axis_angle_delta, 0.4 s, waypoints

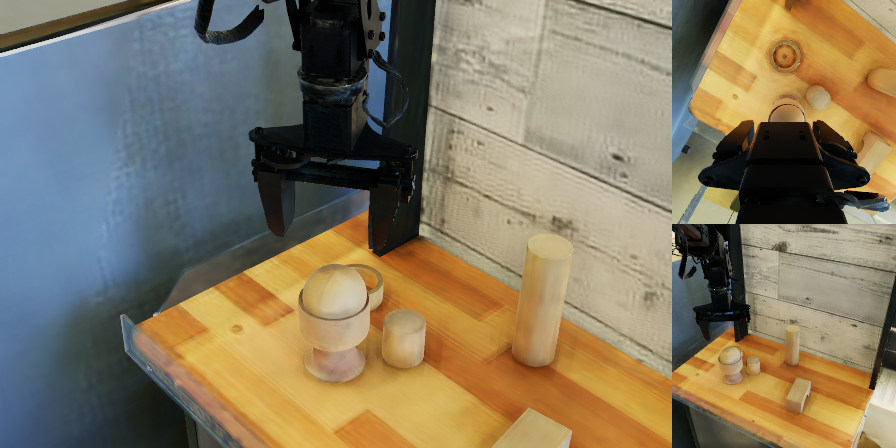R 328 212 111, 2 1 -100, 58 -81 0, 56. Camera 31 -148 416, 53 64 -55, 77 -64 0

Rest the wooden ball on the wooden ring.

position: -0.8 -1.0 -1.6; rotation: -0.40 0.90 0.16 0.9
